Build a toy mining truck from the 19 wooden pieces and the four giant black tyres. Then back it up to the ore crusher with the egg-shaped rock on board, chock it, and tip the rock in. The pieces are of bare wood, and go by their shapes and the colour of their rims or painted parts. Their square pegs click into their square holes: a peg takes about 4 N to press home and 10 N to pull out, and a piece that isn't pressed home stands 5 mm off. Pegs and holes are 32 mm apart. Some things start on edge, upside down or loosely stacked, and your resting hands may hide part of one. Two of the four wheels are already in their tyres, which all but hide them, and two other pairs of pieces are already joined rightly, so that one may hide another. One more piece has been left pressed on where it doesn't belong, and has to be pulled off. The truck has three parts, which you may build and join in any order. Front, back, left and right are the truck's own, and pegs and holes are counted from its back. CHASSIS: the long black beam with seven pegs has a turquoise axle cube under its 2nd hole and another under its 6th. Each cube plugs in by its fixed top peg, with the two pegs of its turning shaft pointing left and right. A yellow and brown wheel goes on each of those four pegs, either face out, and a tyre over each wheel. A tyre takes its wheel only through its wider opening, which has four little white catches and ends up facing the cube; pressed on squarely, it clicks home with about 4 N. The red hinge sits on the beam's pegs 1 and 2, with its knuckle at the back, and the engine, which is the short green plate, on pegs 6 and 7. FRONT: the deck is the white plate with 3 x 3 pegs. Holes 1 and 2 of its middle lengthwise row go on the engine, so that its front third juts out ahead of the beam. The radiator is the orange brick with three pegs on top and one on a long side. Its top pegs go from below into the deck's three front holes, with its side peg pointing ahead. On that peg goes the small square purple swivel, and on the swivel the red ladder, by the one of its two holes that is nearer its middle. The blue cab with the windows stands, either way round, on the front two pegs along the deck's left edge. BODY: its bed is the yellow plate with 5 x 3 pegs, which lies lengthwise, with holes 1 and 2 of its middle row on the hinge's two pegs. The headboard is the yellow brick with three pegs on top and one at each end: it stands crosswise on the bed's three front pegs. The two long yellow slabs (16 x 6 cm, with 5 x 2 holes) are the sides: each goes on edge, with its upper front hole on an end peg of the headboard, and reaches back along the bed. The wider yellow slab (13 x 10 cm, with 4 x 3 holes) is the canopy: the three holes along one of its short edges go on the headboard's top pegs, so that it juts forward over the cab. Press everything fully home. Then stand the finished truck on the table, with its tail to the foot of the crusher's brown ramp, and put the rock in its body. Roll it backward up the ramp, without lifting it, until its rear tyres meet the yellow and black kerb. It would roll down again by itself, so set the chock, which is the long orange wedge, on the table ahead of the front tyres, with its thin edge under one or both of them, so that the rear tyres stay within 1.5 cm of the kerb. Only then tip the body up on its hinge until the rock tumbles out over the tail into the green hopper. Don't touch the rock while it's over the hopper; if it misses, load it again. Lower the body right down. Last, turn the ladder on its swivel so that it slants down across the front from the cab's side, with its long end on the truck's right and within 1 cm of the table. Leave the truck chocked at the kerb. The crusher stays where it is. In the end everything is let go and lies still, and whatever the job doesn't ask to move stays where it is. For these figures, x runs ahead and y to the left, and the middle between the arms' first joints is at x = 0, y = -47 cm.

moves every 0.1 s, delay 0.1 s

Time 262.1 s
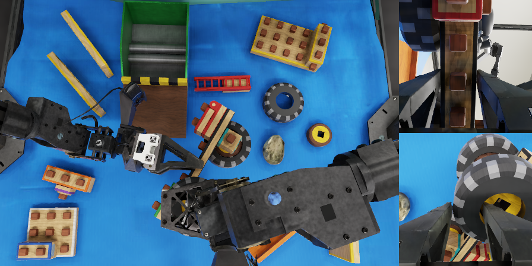C578 R508622248496600500400496501025 L502638265599503483503400500031

L502485498499501495490
L502485499499500495490
L502484499499500495490
R500504500 L502485499499501495490
R498506501501500499490 L502485499500501495490
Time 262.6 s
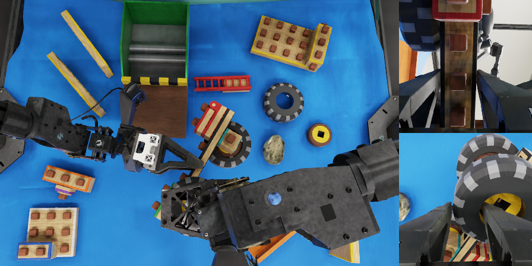C578 R507622248496600500400496501025 L502638265599503483503400500031

R498506502 L502485498499501495490
R499503502 L502486499499500496490
R499503501501500499490 L502485499499500495490
R499506501 L501485500499500495490
R499507501501499498490 L501485498500501495490
